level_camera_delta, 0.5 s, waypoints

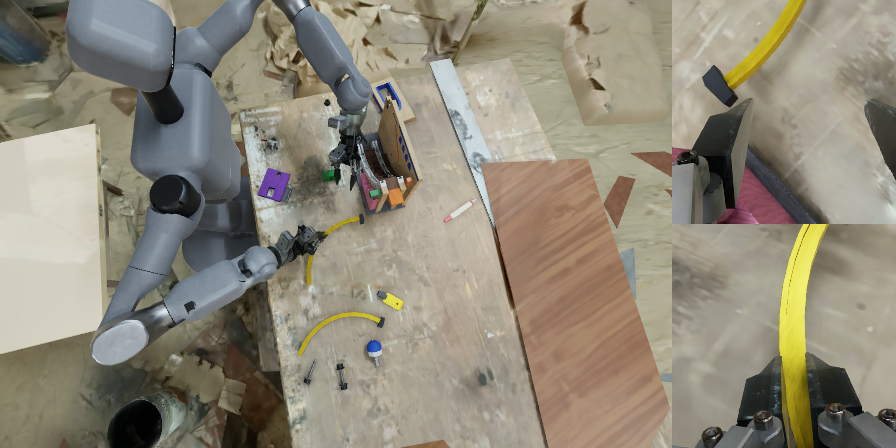R -33 1047 247, 61 66 45, 68 -14 -72, 13. L 34 952 399, -7 75 -66, -79 36 50, 57. Camera 1088, 1 96 26, 100 -1 0

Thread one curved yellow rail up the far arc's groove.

R499499543497477496487 L463545484516506510499
